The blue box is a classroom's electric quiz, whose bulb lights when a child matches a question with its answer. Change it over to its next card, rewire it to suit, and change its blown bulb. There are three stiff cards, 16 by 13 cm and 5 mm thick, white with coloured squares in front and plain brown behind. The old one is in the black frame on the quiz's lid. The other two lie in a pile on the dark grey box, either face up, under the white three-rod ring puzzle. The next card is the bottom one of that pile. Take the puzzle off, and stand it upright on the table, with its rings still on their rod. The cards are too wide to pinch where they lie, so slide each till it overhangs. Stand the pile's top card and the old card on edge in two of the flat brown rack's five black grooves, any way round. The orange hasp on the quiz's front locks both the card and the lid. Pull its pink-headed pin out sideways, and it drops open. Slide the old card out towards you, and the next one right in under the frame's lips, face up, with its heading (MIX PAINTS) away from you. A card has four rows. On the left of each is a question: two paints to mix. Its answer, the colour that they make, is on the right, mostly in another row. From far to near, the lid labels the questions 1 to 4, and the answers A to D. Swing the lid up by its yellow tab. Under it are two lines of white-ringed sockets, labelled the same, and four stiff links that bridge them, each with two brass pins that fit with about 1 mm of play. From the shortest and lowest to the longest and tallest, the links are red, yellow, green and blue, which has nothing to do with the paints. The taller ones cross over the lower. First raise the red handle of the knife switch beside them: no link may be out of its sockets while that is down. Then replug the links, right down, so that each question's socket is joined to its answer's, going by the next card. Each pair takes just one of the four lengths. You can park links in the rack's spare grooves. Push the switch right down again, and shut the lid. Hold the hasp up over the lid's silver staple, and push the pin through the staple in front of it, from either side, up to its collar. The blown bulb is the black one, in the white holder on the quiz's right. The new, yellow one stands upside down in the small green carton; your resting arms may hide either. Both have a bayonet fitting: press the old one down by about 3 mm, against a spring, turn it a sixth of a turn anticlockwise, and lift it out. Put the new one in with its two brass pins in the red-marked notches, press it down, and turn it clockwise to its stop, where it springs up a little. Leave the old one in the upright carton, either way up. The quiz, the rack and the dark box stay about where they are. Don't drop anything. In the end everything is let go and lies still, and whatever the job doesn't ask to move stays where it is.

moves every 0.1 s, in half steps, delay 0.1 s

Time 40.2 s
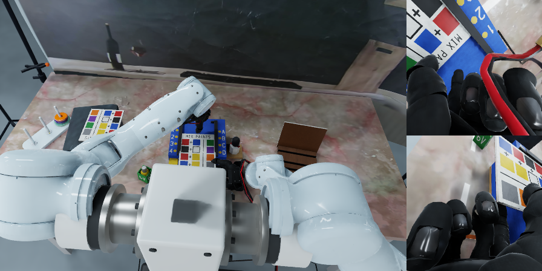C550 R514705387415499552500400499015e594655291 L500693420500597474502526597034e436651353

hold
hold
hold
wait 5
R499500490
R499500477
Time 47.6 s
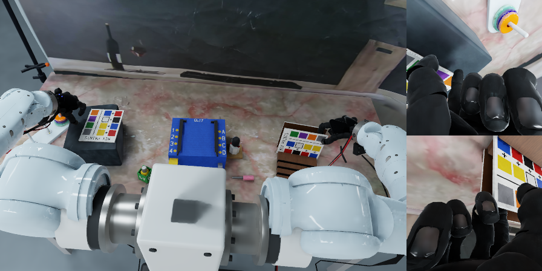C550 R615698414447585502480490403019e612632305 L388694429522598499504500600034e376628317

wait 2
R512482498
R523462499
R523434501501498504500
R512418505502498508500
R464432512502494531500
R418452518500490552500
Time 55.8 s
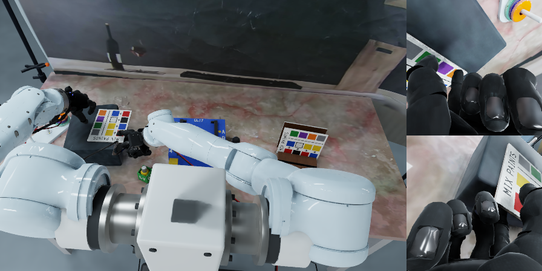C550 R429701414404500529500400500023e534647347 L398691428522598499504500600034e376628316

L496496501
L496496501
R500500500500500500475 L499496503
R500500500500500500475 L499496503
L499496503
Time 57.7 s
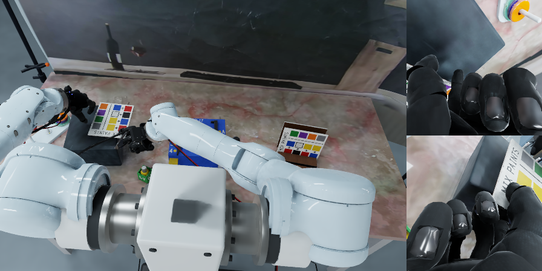C550 R432694413404500529500400500001e539648347 L398691428522598499504500600034e376628316

R503498503
R503496503
R501496504
R501496502
R501496504
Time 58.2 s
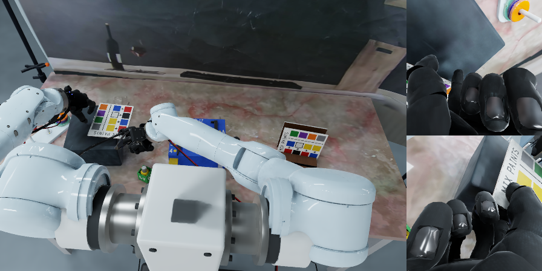C550 R432694413404500529500400500001e542648347 L398691428522598499504500600034e376628316

R501496504
R501498504
hold
R501498502
R501496504
R501496504
R515484493504504501500
R528472483509506501500
R555452455518490511500
R574436436526474517500
R588446434533452523500
R573452434536436528500
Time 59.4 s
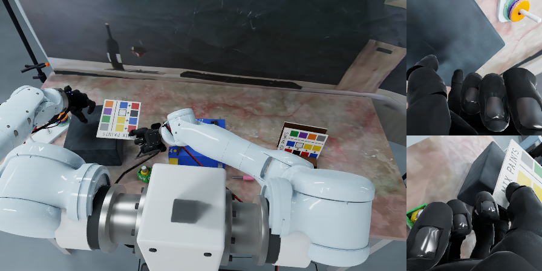C550 R443686407403493523505401488001e557651344 L398691428522598499504500600034e376628316

R553476464524456515500e576456513
R551484469527454512500
R553476462538438519500
R569490473545434517500
R562496478549434516500
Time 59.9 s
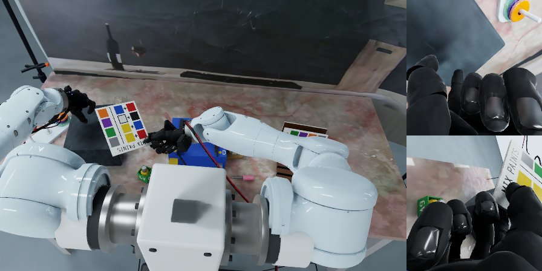C550 R456678394408474469535411470001e577641348 L398691428522598499504500600034e376628316

R552502485551436509500 L510484491490492495500
R544502492554440504500 L517468482482484489500
R533508504558446490500e459466536 L547440462467472477494
R525516511562450478500e461458536 L568428442452462467494
R504514526557462461500 L589438429442462462494
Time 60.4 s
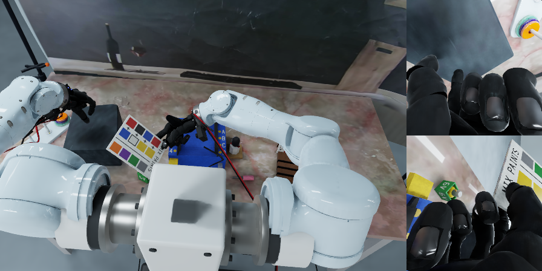C550 R470680389447505415559431459001e569630357 L404684421535592484489521597032e375627317

R492518534551474444500 L598456424438464459500
R482522535541486432500 L603486421438466459500
R476522535533494426500 L601504421438468459500
R480516530522500445500 L575514440454476469500
R487510525514502464500 L548516461470484480500
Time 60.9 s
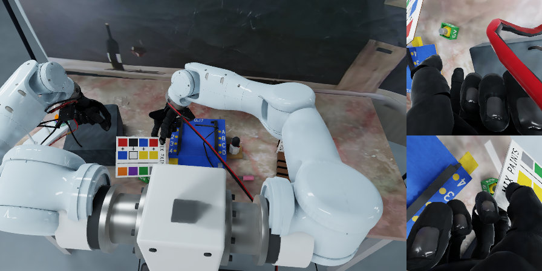C550 R467686397479556419529425441001e553615366 L427677402572557460479572566027e379631322

R501508516507504481500 L523510480484492490500e497496499
R500500506503502495500 L510506491494498496500e494490502
hold
hold
hold
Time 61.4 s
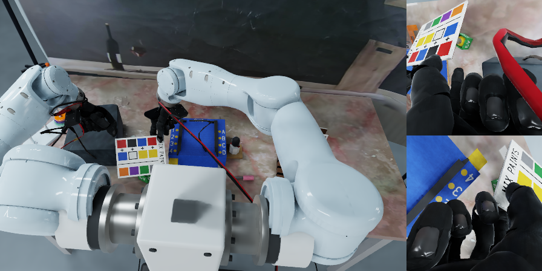C550 R466687399485561422519425437001e545612366 L431679398577548459481580557027e379632322

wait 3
L514508498501500502500
L525516494
L532520488
L531520484
L524516488
L516512491e497496499
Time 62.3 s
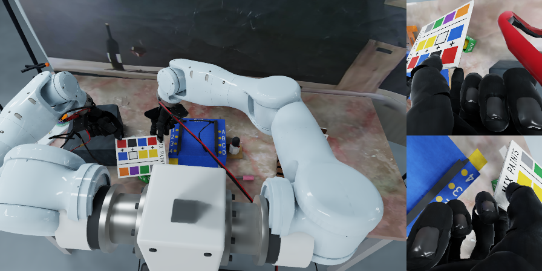C550 R466687399485561422519425437001e545612366 L437683396577549459480579557027e380634321

L507506496e496492501
hold
hold
hold
hold
L501498502501502502475
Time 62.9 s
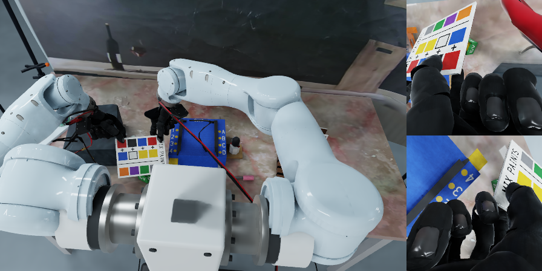C550 R466687399485561422519425437001e545612366 L438684395577549459480580557027e379633321

L501498502501502502475
hold
hold
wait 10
R500500500500500500526
R500500500500500500526
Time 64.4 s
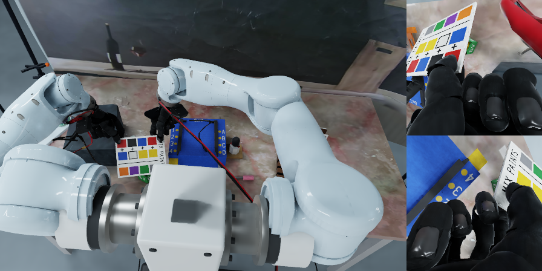C550 R466687399485561422519425437001e545612366 L438684395576550458480579558001e380633322

R499500498500500500517
hold
hold
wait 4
R504488518
R506476532
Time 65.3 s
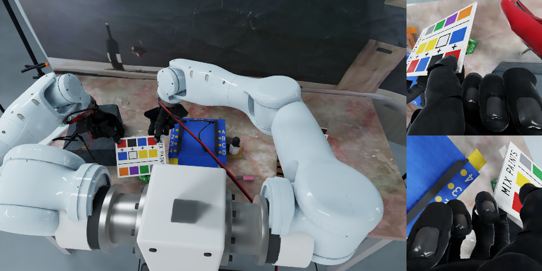C550 R466687399485561422519425437023e545611366 L438684395576550458480579558001e380633322

R505466542
R505466541
R502480525 L503500489509502489500
R499492511 L505500477520506479500
L506504452536512461500
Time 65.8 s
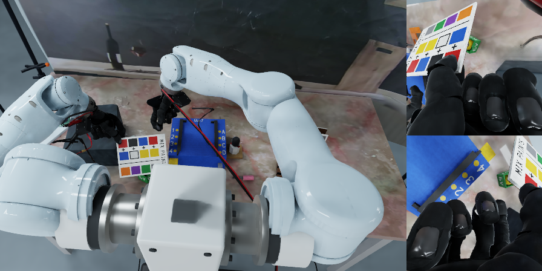C550 R468681407485561423519425437023e541609366 L440683394578547460486577562001e379633317

L512504433549516444500
R497498497 L515510417543516431500
R497498497 L524510410534514422500
L536514417511506417500
L551514425491504415500
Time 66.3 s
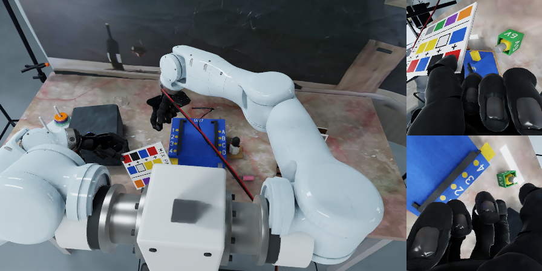C550 R468681407485561423519425437023e541609366 L445682379590518459529547584001e380636295

L565522435463498426500e548558493
L575526446440494437500
L578526454425486457500
L578526462417480472500
L573524466414474488500
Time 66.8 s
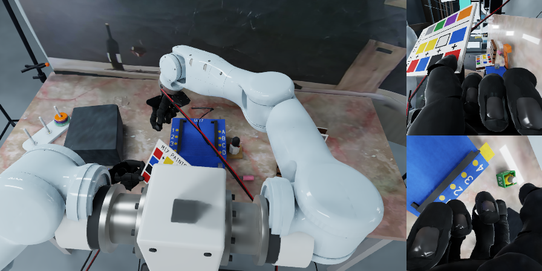C550 R467681407485561422519425437023e541609366 L462686364583447480550553568001e391648287

L570526469415470498500
L566522470420466511500
L565522473422464519500
L559518475430462529500
L556520478434460538500
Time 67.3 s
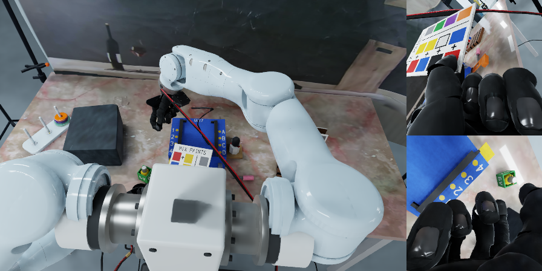C550 R467681407485561422519425437023e541609366 L477694360582458540531590530001e392641271

L549514488448466536500
L544508500463474529500
L526510521482486514500
L515508535496496501500
L502510525
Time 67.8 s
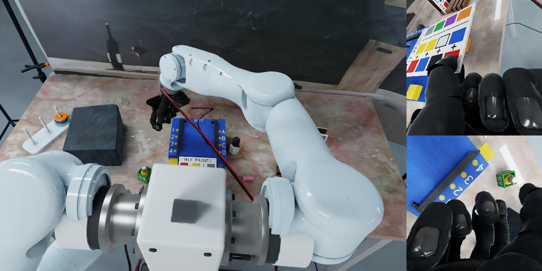C550 R467681407485561422519425437023e541609366 L487701359572504569500600494001e410647260

L501504510
hold
hold
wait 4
L497502499499500496500
L496504499500500494500
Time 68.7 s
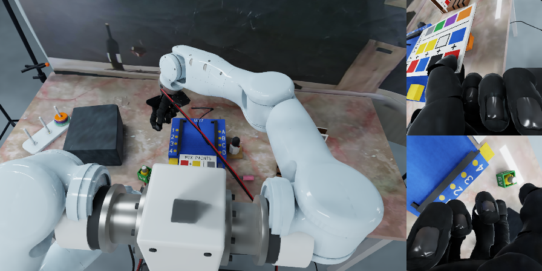C550 R467681407485561422519425437023e541609366 L487702362572504569500600494001e411650262

L494504500
L496504499
L497502505
L497502511
L499502515
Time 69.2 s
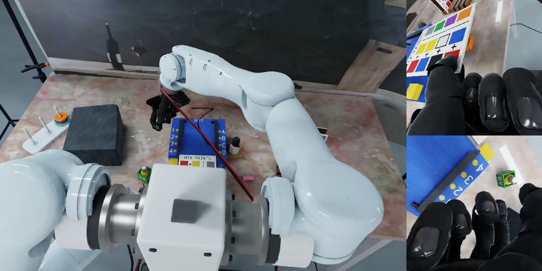C550 R467681407485561422519425437023e541609366 L486702362572502569502600494001e410650263

L499502517
L499506511e490506516
L499510504e485502513
L499508498
hold
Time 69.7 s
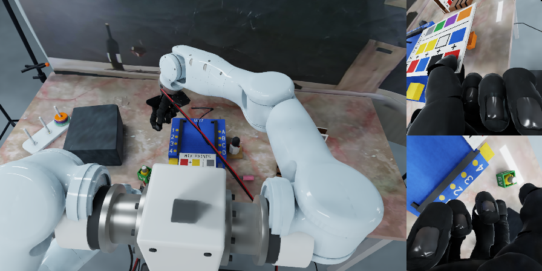C550 R467681407485561422519425437023e541609366 L487704365572502569503600494001e409651266

L498502507
L499504515502500499500
L499504521
L499502521504500501500
L500502527
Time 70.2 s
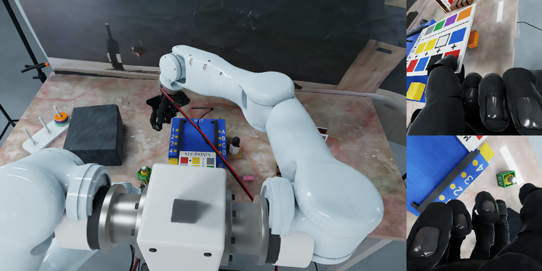C550 R467681407485561422519425437023e541609366 L486704367572501569503600495001e410653268

L500502532504500501500
L501502535
L502502537504500499500
L500500546
L500500552e500522546
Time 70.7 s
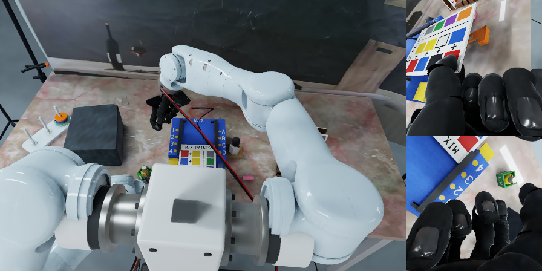C550 R467681407485561422519425437023e541609366 L487705375572499569503600498001e411657273

L500500552e498520547
L500500546
L500500525
L499500511
hold
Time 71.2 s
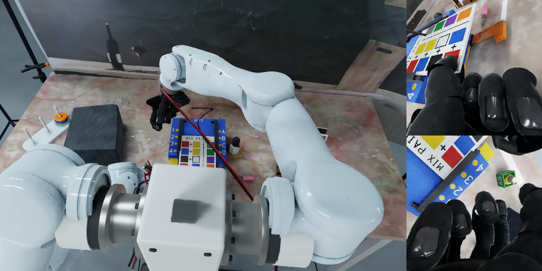C550 R467681407485561422519425437023e541609366 L487705385572499569503600499001e412661281

hold
hold
L500500500503500501520
L500500500503500501520
L500500500500500500514
hold
